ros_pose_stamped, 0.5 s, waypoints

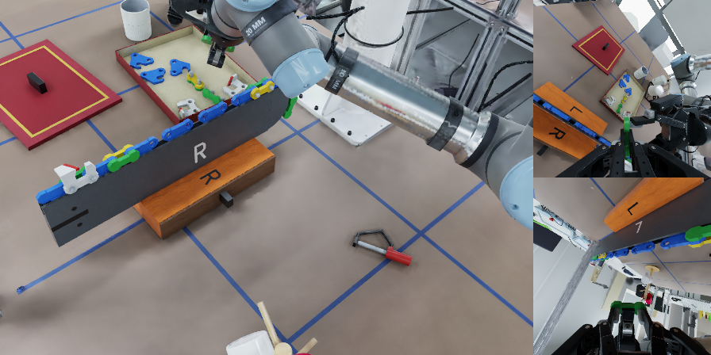R 416 -48 348, 74 58 -33, -67 68 -30, 50. L 432 -36 343, -28 -60 -75, -69 -41 59, 9. Camera 936 621 904, -47 -46 -75, -75 66 7
right_pose: {position: {x: 0.4165, y: -0.0478, z: 0.3480}, orientation: {x: -0.387, y: 0.716, z: 0.098, w: 0.573}}
right_gripper: {position: 0.0505}
left_pose: {position: {x: 0.4322, y: -0.0356, z: 0.3433}, orientation: {x: 0.840, y: -0.410, z: 0.005, w: 0.355}}
left_gripper: {position: 0.0086}

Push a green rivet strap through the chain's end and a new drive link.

right_gripper: {position: 0.0610}
left_pose: {position: {x: 0.4323, y: -0.0354, z: 0.3431}, orientation: {x: 0.840, y: -0.410, z: 0.004, w: 0.355}}
left_gripper: {position: 0.0001}
